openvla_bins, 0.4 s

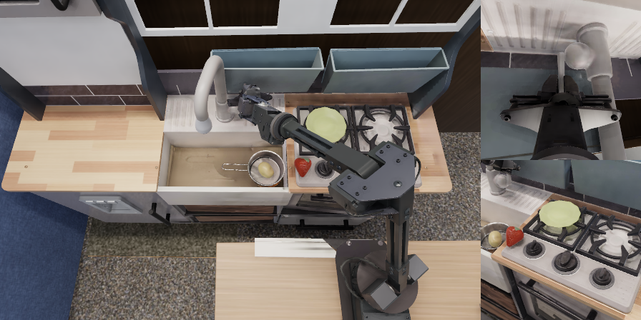R 13 -154 732, -18 -41 89, -98 18 -12, 9. Camera 700, -3 -36 -93

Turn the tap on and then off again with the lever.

130 136 130 172 128 126 2
